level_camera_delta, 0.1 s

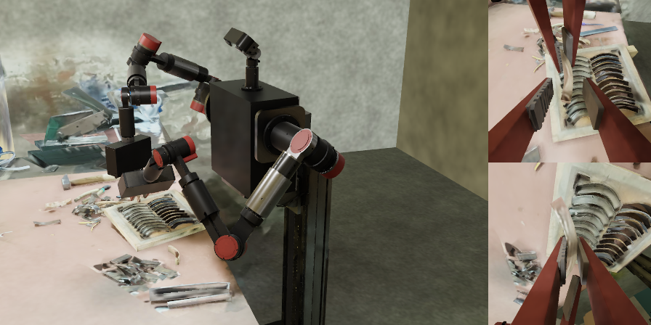R -337 671 1587, 0 100 0, 59 0 81, 10. L -311 670 1551, -35 65 68, 89 0 45, 32. Base. Head -9 49. Camera 814, 0 34 94, 100 0 0

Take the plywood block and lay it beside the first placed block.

R500500500500500500490 L500502503500500500498 E500499
